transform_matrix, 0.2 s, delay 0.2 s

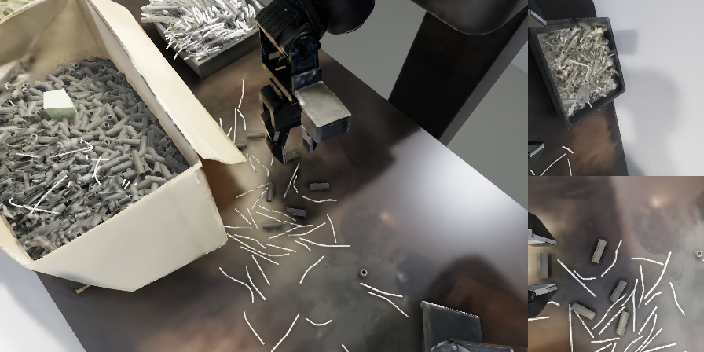R 187 -46 41, 8 24 -97, 95 -31 0, 43. L 359 335 142, 79 -22 -58, -28 -96 -2, 107. Camera 458 180 620, -31 -34 -89, -75 67 0
right matrix: 0.302 0.950 0.078 0.187 0.918 -0.312 0.245 -0.046 0.257 -0.002 -0.966 0.041; gripper: 0.043
left matrix: 0.552 -0.278 0.786 0.359 -0.177 -0.960 -0.216 0.335 0.815 -0.020 -0.580 0.142; gripper: 0.107

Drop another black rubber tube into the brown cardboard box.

right matrix: 0.304 0.950 0.077 0.185 0.917 -0.313 0.246 -0.049 0.258 -0.004 -0.966 0.025; gripper: 0.044
